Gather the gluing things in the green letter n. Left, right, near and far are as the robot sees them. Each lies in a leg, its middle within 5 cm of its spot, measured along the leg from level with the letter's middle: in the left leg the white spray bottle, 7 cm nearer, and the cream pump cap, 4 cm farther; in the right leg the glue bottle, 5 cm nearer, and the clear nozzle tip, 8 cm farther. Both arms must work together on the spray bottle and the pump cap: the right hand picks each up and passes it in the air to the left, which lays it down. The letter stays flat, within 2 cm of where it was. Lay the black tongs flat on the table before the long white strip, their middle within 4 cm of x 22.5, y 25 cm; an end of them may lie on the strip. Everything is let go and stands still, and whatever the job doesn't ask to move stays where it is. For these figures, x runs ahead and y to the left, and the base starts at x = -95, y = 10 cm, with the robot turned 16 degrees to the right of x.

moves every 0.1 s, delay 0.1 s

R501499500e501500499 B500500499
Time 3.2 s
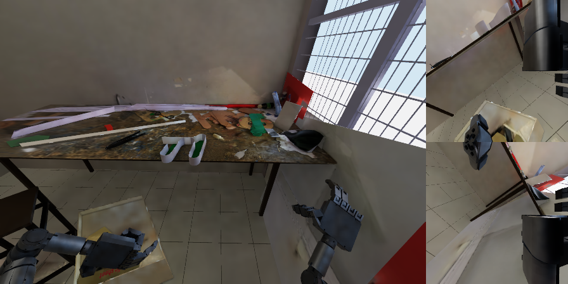C532 R616653356493573568401500489162e613625255 L397678333470531590595506530168e387629249 E500532

R501499498e503500498
R504498496499501501500e506500496
R506495495e510500494
R508493494499501502500e513499493
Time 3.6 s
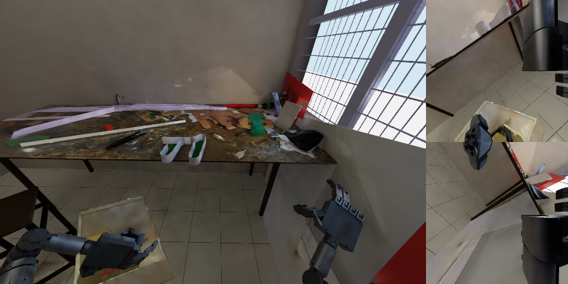C532 R617652356493574567401500490162e615625254 L397678333470532590595506530168e387629249 E500532

R509491492498502502500e515498491
R510488490498502502500e518498489
R512486489498501502500e520496488
R512484488498501502500e522495487
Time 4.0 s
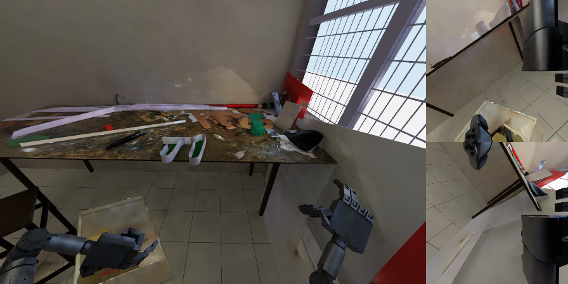C532 R622647351493576565400498492162e624623249 L397678333470532590595506530168e387629249 E500532

R512481487498501502500e522494486
R511477486498500502500e524492485
R511474485497499502500e525490485
R510473484497499502500e525488485
